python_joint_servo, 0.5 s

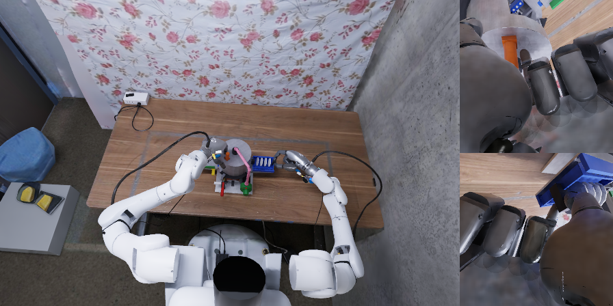R joints -55 -41 -4 -88 -7 25 31, 546 -191 125, 1 70 -71, -100 1 -1, 10, tips -53 -154 226, -53 -171 227, -21 -142 134, -1 -145 130, 17 -145 120. L joints 26 50 44 -141 45 45 -55, 489 61 222, 0 0 -100, 100 -2 0, 57, tips -84 134 217, -83 205 217, -35 150 115, -15 151 116, 7 157 113. Camera -93 26 1264, 51 0 -86, 5 -100 2
right.servo_j([-0.963, -0.722, -0.064, -1.532, -0.125, 0.440, 0.534])
right.gripper.move(0.010)
right.move_thumb(-0.053, -0.154, 0.226)
right.move_index(-0.053, -0.171, 0.227)
right.move_middle(-0.021, -0.142, 0.134)
right.move_ring(-0.001, -0.145, 0.130)
right.move_little(0.017, -0.145, 0.120)
left.servo_j([0.454, 0.873, 0.760, -2.460, 0.792, 0.788, -0.958])
left.gripper.move(0.057)
left.move_thumb(-0.084, 0.134, 0.217)
left.move_index(-0.083, 0.205, 0.217)
left.move_middle(-0.035, 0.150, 0.115)
left.move_ring(-0.015, 0.151, 0.116)
left.move_little(0.007, 0.157, 0.113)

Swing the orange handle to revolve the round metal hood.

right.servo_j([-0.968, -0.704, -0.079, -1.580, -0.146, 0.391, 0.523])
right.gripper.move(0.000)
right.move_index(-0.053, -0.170, 0.227)
left.gripper.move(0.060)
left.move_thumb(-0.084, 0.135, 0.217)
left.move_index(-0.083, 0.204, 0.217)
